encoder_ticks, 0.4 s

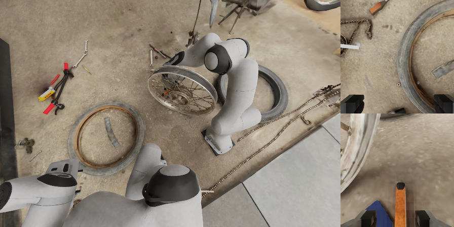R joints -12 35 22 -122 33 141 -74, 504 -106 43, -22 51 -83, 97 17 -15, 41. L joints 46 -41 23 -159 17 118 31, 111 564 302, -2 -3 -100, 94 -35 0, 78. Camera -20 132 961, 33 -16 -93, -47 -88 -1
1914,2448,2294,656,2425,3647,1206,41,2569,1584,2314,241,2243,3386,2402,78

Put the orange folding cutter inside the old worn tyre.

1915,2492,2292,678,2421,3659,1189,0,2569,1584,2314,241,2243,3386,2402,78
